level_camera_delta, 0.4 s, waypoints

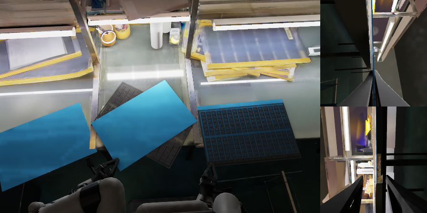R 229 1218 275, 26 1 96, 0 100 -1, 39. L -205 1219 304, 67 -6 74, -3 -100 -6, 3. Camera 1224, 0 90 43, 100 0 0

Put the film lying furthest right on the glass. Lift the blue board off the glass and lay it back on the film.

R501506500500500500461 L498506500501500500524
